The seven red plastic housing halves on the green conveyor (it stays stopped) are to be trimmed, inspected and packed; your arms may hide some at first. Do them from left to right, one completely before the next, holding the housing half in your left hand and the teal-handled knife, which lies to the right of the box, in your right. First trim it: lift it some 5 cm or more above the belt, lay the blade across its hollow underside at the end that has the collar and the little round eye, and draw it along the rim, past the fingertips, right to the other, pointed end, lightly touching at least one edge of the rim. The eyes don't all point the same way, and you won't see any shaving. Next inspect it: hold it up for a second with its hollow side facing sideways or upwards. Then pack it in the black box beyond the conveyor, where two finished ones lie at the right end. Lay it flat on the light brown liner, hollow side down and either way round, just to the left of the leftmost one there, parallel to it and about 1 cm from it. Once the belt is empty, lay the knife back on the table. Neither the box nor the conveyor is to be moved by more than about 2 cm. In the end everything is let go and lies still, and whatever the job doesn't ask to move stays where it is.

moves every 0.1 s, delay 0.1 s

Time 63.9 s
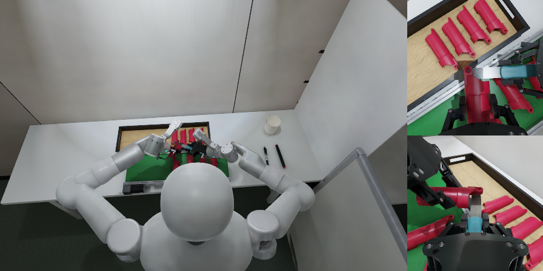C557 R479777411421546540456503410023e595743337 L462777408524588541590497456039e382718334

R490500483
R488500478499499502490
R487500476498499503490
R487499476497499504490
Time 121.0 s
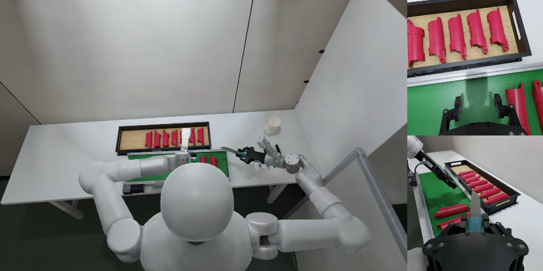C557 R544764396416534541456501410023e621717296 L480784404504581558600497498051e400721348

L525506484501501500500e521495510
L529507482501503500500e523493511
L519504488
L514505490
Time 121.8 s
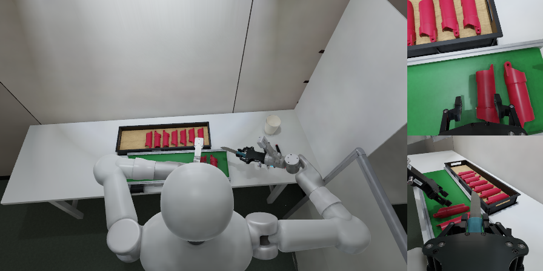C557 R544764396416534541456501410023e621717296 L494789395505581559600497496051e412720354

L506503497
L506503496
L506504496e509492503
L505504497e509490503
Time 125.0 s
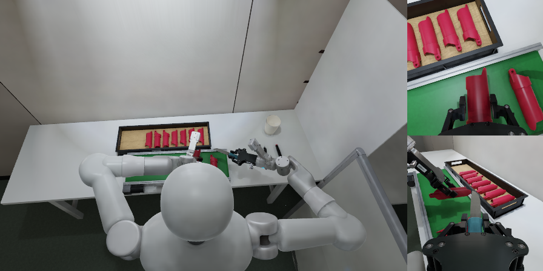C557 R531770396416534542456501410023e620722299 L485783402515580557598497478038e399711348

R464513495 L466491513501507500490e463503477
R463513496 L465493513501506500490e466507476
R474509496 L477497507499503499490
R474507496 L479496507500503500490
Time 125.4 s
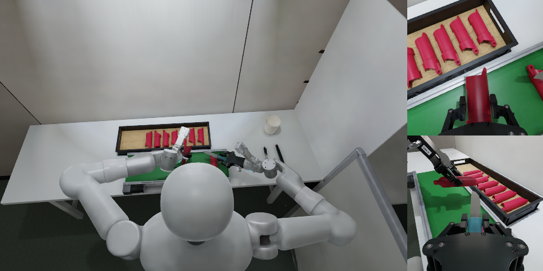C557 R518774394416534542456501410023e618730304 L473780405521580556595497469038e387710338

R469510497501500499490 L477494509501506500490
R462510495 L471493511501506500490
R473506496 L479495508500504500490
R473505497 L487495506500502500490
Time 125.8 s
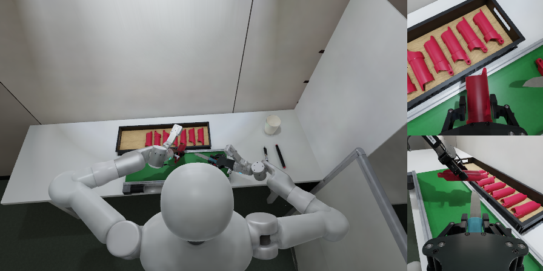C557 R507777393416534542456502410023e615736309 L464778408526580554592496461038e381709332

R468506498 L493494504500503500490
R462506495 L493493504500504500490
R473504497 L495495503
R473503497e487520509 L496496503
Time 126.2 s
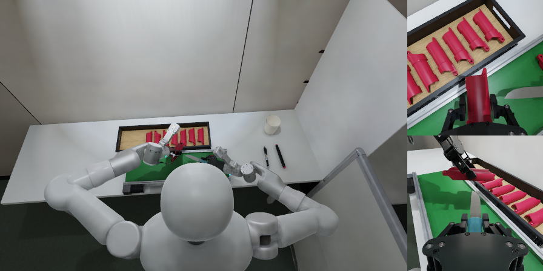C557 R495780392416534542456502410023e610744314 L462777408529580552590496456038e379709330

R468503498e483524511 L498498502
R462502497 L498498502
R474501498 L499498502
R477500497501499500490 L499498501
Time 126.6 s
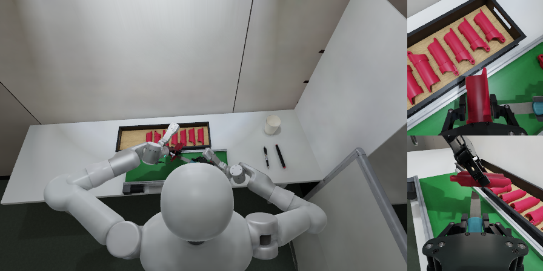C557 R482781391416534542456502410023e604752318 L462777409529580552590496456038e379708330

R477500499 L499498501
R476499498
R481499499
R485499499
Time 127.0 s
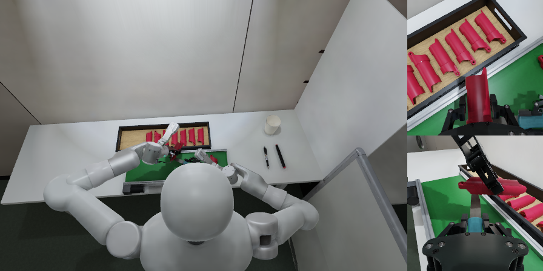C557 R474780390416534542456503410023e599755321 L462776409529580552590496456038e378708330

R490500499
R493498499
R493497499
R492495499501500499490
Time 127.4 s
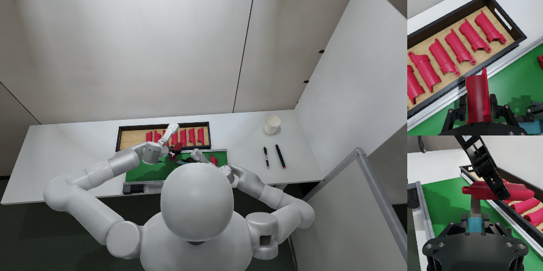C557 R471780390416534542456503410023e596757323 L462776409529580552590496456038e378708330

R492495498
R492495498
R493496498
R496497499
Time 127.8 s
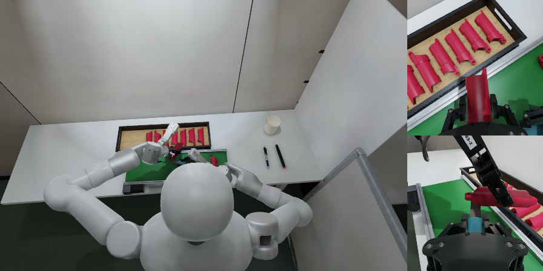C557 R468778390416535543456504410023e595758325 L462776409529580552590496456038e378708330

R498498499
R498499499
R498500499
R499500499
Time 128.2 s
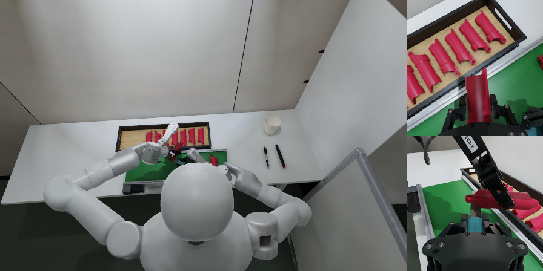C557 R468778390416534543456504410023e594758325 L462776409529580552590496456038e378708330

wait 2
R499498499
R498496498
R499495499
R499495500
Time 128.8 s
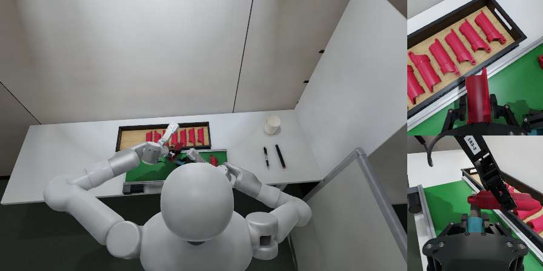C557 R467777389416535542456504410023e594758325 L462776409529580552590496456038e378708330

R500496501
R500496501
R500495501
R500494501
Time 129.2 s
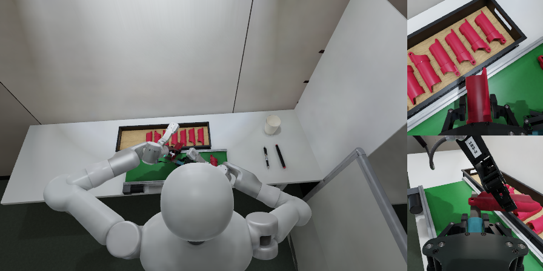C557 R467776389416535542456504410023e594758325 L462776409529580552590496456038e378708330

R500494501
R500500500
R500500500500500500490
hold
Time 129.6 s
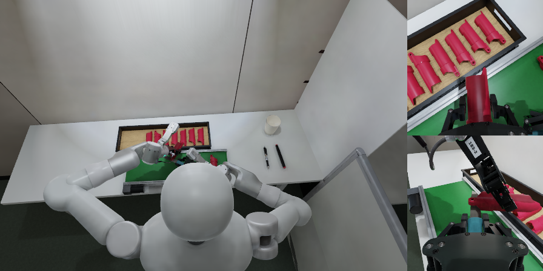C557 R468776389417535542456504410023e594757325 L462776409529580552590496456038e378708330

hold
R501498503
R503497506
R507498513
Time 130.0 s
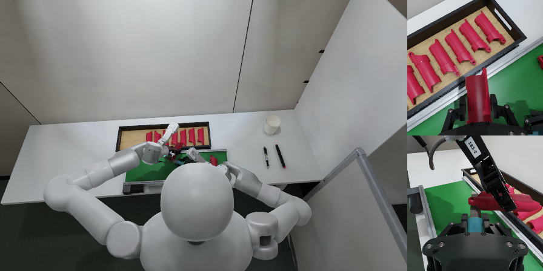C557 R468776389416536541457503410023e594757326 L462776409529580553590496456038e378708330

R510498518
R512498522
R512498523
R514497525
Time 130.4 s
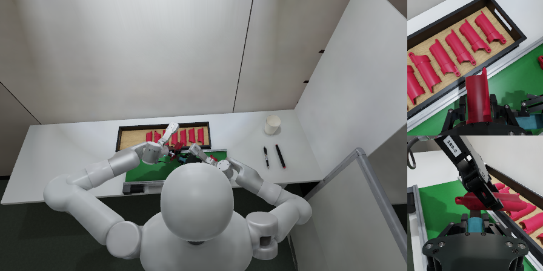C557 R471776397416536541457504410023e594755327 L462776409529580553590496456038e378708330

R514497524502501499490
R513497524504501498490
R512496522505500498490
R508496515504500499490
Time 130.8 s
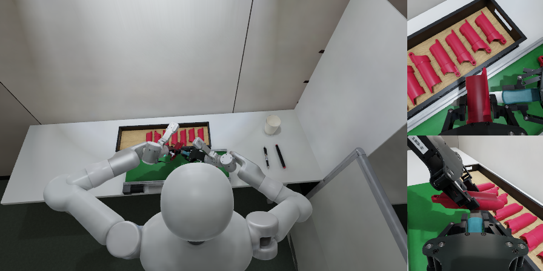C557 R475776405417536542457507410023e595753329 L462776409529580553590496456038e378708330

R507496513503501499490
R506496513503501499490
R506496513503501499490
R505496510
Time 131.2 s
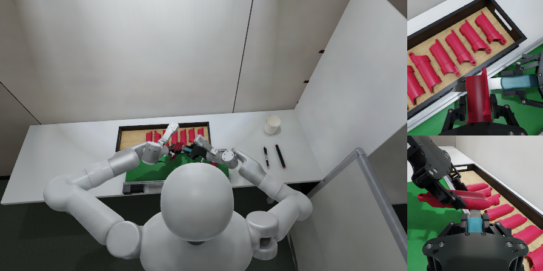C557 R478776409418536544457511411023e595752330 L462776409529580553590496456038e378708330

R504496509
R504496509
R503496507
R503496507
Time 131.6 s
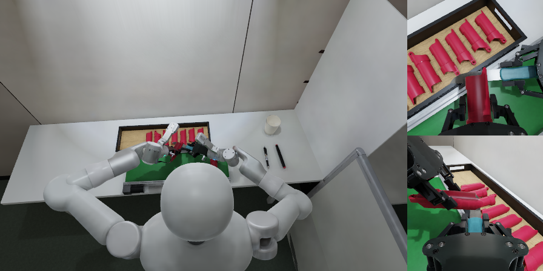C557 R479775412418536544457511411023e594752331 L462776409529580552590496456038e378708330

R504496507
R503496506
R501496504
R501497502
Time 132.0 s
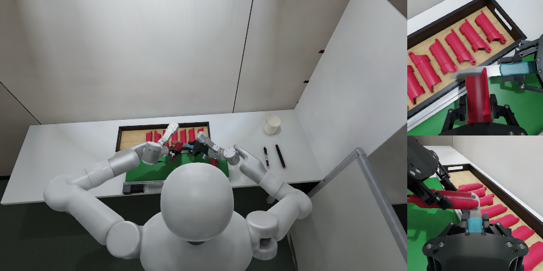C557 R480775413418536544457512411023e595751331 L462776409529580552590496456038e378708329

R501497502
R501497502
R500497502
R500497502
R500497502
R500498501
R500498501
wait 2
R509501502 L499497500499500497490
R517504504 L498492500497499493490
R528507499 L495490502496498489490
R534510491 L493488506496498487490
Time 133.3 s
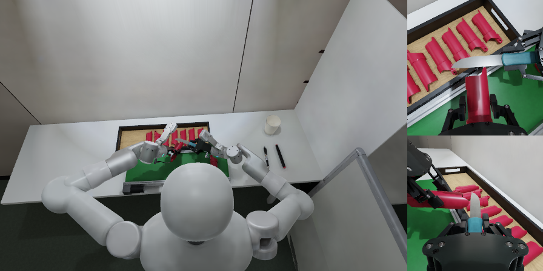C557 R486773415418534545456513411023e598749329 L462774408536579549589486457038e376709327

R531508490 L492491506496498489490
R529506488 L491492507496498489490
R531504486497499500490 L490491507496498487490
R529505488497499500490 L489492507497497488490
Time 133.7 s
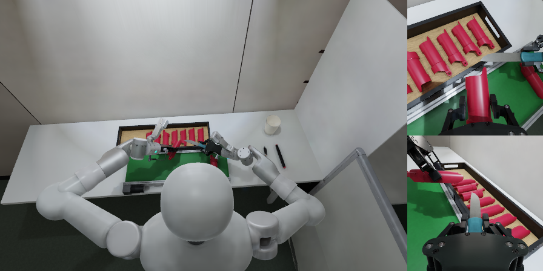C557 R499773412417534545457512411023e605745322 L459771409550574544585467460038e373710322

R529505489498500500490 L488493507496497488490
R532504486497500501490 L487492508495497486490
R526505488497500500490 L487493508496497489490
R526504489 L485494508496498488490
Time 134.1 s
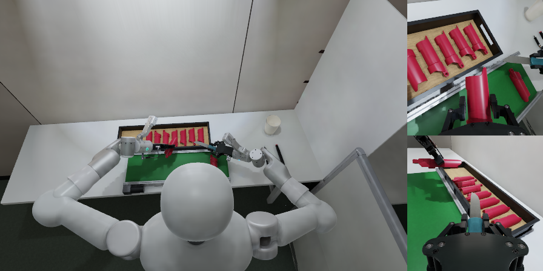C557 R511772409417534545456511411023e612739315 L455769410561567541579450465038e371712317

R530502487497500501490 L484492509495498485490
R524505491497500500490 L484496509496497490490
R524505490497500500490 L485495508496497489490
R530502488497500500490 L483492509494498484490
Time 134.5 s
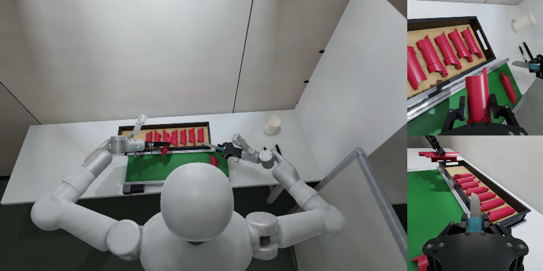C557 R521770406416532543457509410023e616734309 L451767412573557538568433470038e370714316

R522505492497501499490 L484496508496497490490
R520505492 L485496508496497490490
R526502488497500501490 L484492509495498485490
R532502489497500500490 L479493511493497483490
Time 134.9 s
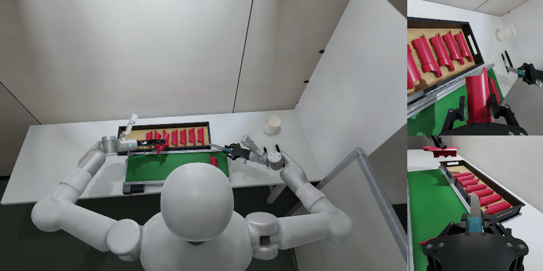C557 R531769403416532543457508410023e618728304 L444765414582544536554419477038e370716315

R530503490497500500490 L481493510493497482490
R528502491497501500490 L482494510493497483490e504514506
R527503491497501500490 L483494509493498483490e505515507
R524503491497500500490 L486492508493497482490
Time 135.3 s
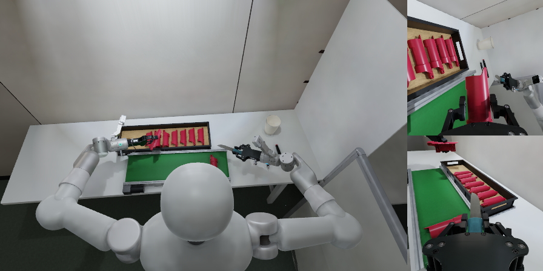C557 R543767401416532543457506410023e620722299 L437761416591524535529405487038e371720318

R523503491497500500490 L487492507493497483490
R521502492497501500490 L491491506493498483490
R520503493497501500490 L493490506493498483490
R518503493497500501490 L496492504495498486490
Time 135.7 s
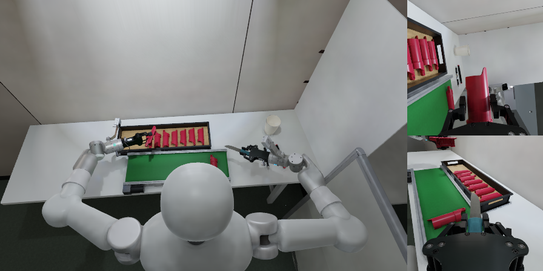C557 R551765399416532543457505410023e621718297 L432757418593503537504400498038e373724320

R516503494497500501490 L498494503497498490490
R510505495 L500496501498499495490
R508505495 L501498501
R508505494 L501498501
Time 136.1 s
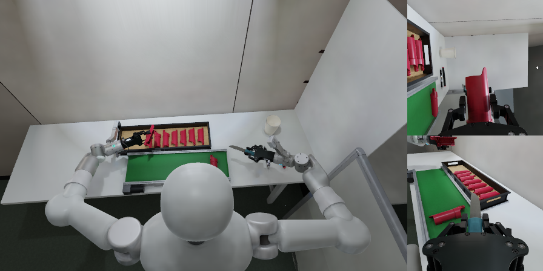C557 R555764398415532542457504410023e621716295 L432756418592495538494400502038e373726321

R509505495497501500490 L500498502
R508505495497500500490 L500498502
R508505495497500500490 L500498501
R506505496 L500498501
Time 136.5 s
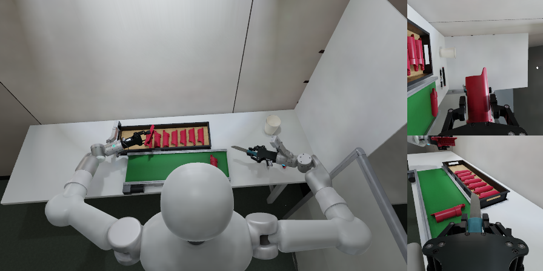C557 R558763397415532542457503410023e621715295 L432756418592495538494400502038e373726321

R505504496497500500490 L500498501
R504504496497500501490
R503504498497501501490
R502505497
